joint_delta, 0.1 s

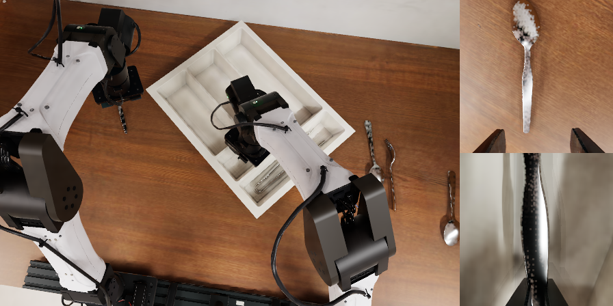R joints 32 129 97 -57 -7 67, 353 -1 28, -6 12 -99, -58 -82 -6, 9. L joints 2 122 102 -65 -15 -26, 428 313 93, 5 25 -97, 49 -85 -19, 39. Camera 152 6 747, 26 4 -96, 15 -99 0

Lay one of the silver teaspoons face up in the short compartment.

R496507496502493498491 L505515509497476506501
